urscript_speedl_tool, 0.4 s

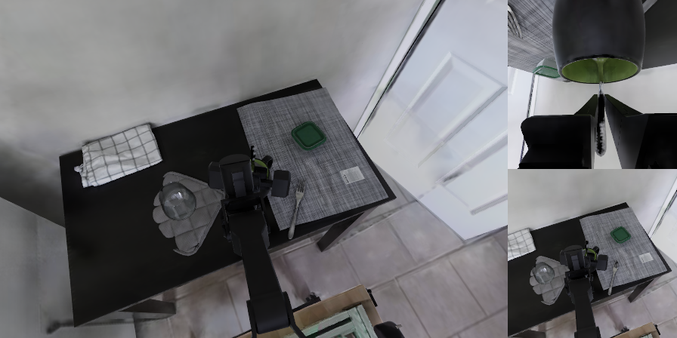R -3 627 339, 12 55 83, -99 0 14, 6. Camera 768, 0 89 46, 100 0 0

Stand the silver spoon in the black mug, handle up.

speedl(in_tool([0.018, -0.003, 0.003, 0.00, 0.00, 0.00]), a=5)
rq_move(255)
